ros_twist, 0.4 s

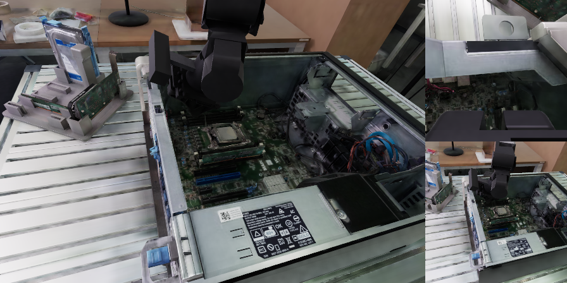R 337 36 73, -3 -47 -88, -87 -42 25, 0. Camera 723 143 398, -69 -11 -71, -27 96 11

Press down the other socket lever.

twist: {linear: {x: -0.053, y: 0.104, z: -0.003}, angular: {x: 0.00, y: -0.03, z: 0.01}}
gripper: {position: 0.000}
